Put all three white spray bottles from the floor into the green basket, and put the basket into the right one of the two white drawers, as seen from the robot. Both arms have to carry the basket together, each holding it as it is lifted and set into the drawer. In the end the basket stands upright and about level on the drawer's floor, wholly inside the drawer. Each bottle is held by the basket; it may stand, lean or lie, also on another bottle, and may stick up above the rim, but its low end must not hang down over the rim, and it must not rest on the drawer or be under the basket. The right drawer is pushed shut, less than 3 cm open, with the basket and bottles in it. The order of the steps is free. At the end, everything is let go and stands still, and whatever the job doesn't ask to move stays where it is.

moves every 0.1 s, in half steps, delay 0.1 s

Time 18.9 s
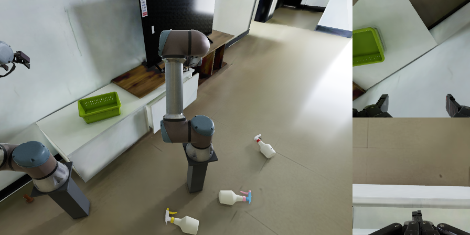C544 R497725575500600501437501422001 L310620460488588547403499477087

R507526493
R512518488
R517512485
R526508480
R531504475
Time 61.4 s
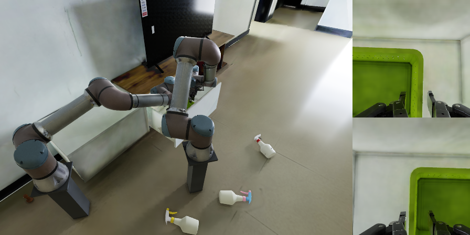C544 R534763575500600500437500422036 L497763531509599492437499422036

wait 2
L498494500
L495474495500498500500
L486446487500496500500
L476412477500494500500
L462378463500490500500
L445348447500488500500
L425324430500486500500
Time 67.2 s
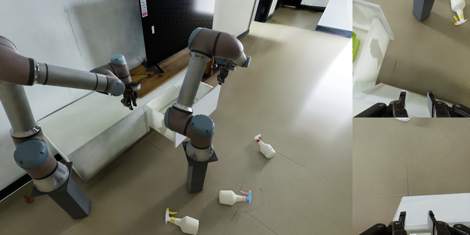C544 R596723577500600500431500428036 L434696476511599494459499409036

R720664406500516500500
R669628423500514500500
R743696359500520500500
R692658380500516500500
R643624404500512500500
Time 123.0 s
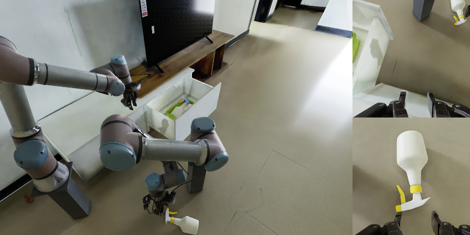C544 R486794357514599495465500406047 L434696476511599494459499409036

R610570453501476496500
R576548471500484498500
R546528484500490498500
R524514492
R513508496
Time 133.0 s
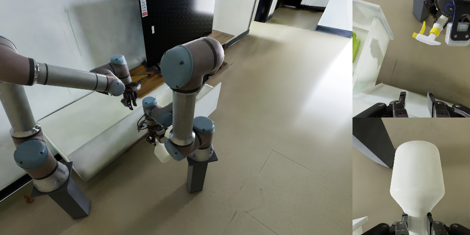C544 R472735434507599492419501442029 L434696476511599494459499409036

R499494518502508500490
R496480564504526501490
R499456628506550501490
R511426695508578501490
R540398749510600502490
R542412707508584501490
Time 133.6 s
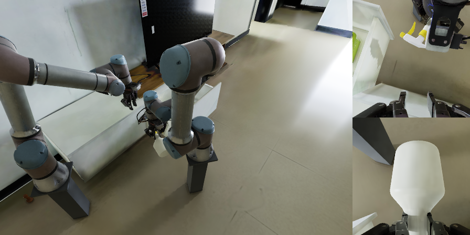C544 R471730448505600493410502457029 L434696476511599494459499409036

R572396718510592502490
R598388709510592502490
R584410662508572501490
R593410647506570499490
R580428610506554499490
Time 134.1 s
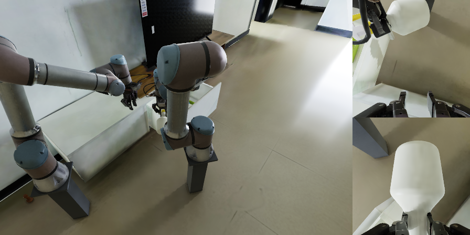C544 R481715480502600496400502503029 L434696476511599494459499409036

R559448576504538501490
R538468548502524500490
R522482526502512500490
R510492512500506500490
R505496507
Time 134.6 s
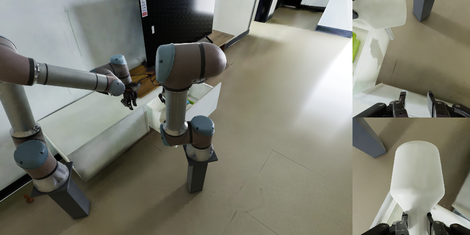C544 R490708491502600498403502522029 L434696476511599494459499409036

hold
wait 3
R502504511500502500490
R511510541500508500490
R523524587502516500490
R542542640504526501490
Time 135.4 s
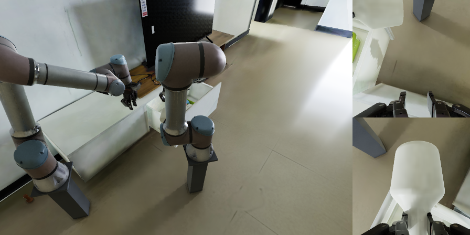C544 R491708493502600498403502524029 L434696476511599494459499409036

R566564687504536499490
R590592720504544499490
R578580677504536499490
R597602684504540499490
R611622683504540499490
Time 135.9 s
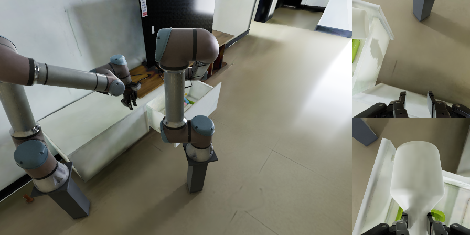C544 R500717519502600499409502541029 L434696476511599494459499409036

R629644684504544499490
R604618641504534501490
R607622625504532501490
R596612601504528501490
R579594579502524500490
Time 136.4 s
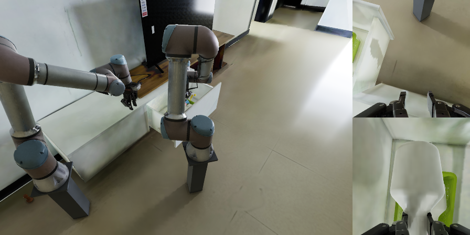C544 R516735543502600501418501558029 L434696476511599494459499409036

R555568553502516500490
R533542532502510500490
R518524515
R507512507
R504506503
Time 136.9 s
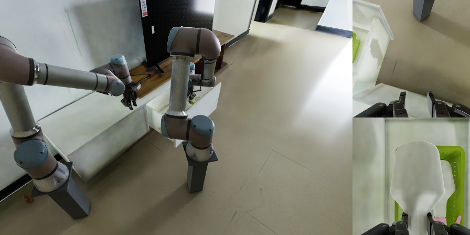C544 R525745551502600502424501564029 L434696476511599494459499409036

hold
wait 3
R498514502
R498524502
R498536502
R498532502
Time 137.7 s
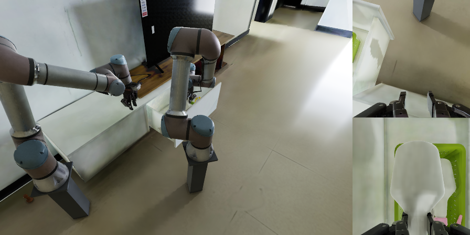C544 R525747552502600502424500565029 L434696476511599494459499409036

R498534502
R498538502
R498542502
R498534502
R498536502
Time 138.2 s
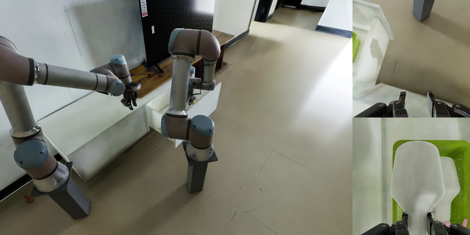C544 R525752552502600502424500565029 L434696476511599494459499409036

R498538502
R498542502
R498534502
R498532502
R498532500
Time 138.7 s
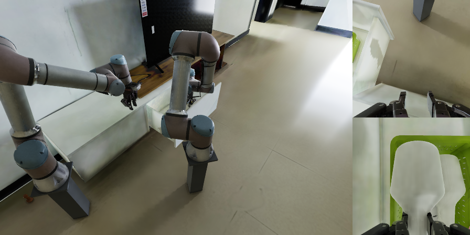C544 R525757552502600502424500565029 L434696476511599494459499409036

R498530500
R498528500
R498522502
R498518502
R498512502500498500518
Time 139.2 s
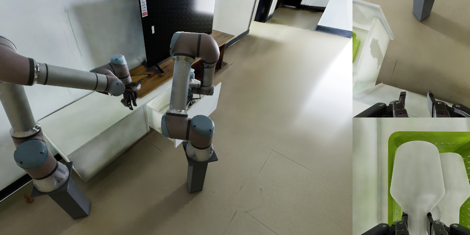C544 R525762552502600502424500565029 L434696476511599494459499409036

R498508502500498500518
R498504500500498500518
R498502500500500500518
R498500500500500500517
hold
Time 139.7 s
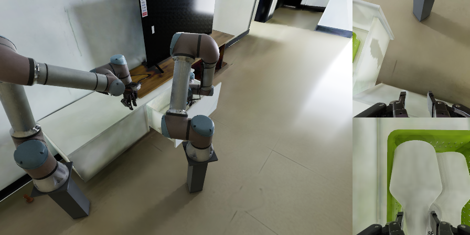C544 R525763552502600502424500564045 L434696476511599494459499409036

hold
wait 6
R500488500
R500476500
R500464500
R502456502
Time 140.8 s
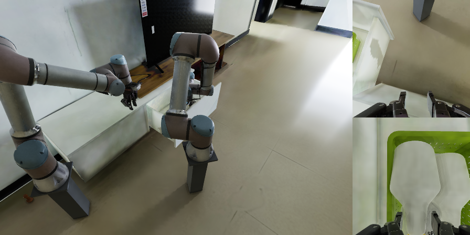C544 R524762552502600502424500564047 L434696476511599494459499409036

R502452502
R502452502
R502462500
R500474500
R500484500
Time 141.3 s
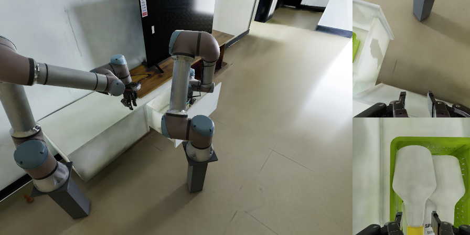C544 R524756552502600502424500564047 L434696476511599494459499409036

R502492500
R502494502
R502496502
hold
hold
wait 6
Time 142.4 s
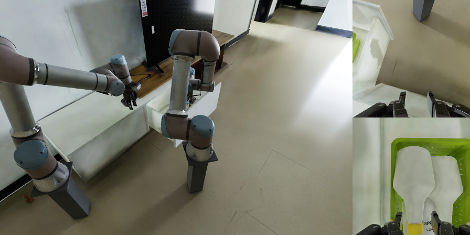C544 R525754552502600502424500564047 L434696476511599494459499409036

hold
R504490503500506500500
R512462510499520504500
R527420519500542510500
R542372526501564516500
R556330528502582523500
R563304524502594525500
R562296515499596526500
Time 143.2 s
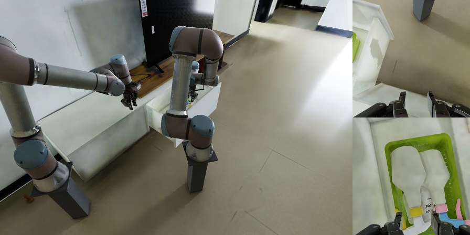C544 R529741555497600502441496581047 L434696476511599494459499409036

R554310506498588524500
R541348499498570520500
R527398497497548514500
R515440497499528508500
R507468497499514504500
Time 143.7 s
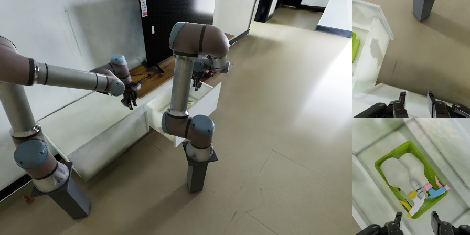C544 R537716557487599505479492597047 L434696476511599494459499409036

R502486498500508502500
R500494500
hold
hold
hold
